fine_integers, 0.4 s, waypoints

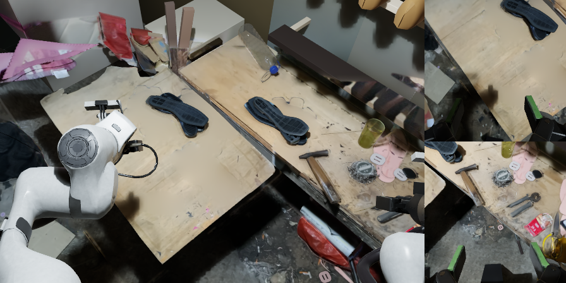R 346 -364 380, 44 -2 -90, 0 -100 2, 86. L 441 343 336, 46 11 -88, 21 -98 -1, 80. Camera -4 43 1206, 49 5 -87, 10 -99 0
34559,-36392,38038,30402,113,7083,8560,44059,34296,33582,-29689,-3156,-7533,8023

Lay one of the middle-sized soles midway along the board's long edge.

34560,-36392,38039,30402,113,7083,8560,59000,31784,24908,-27991,-8242,-6590,8071
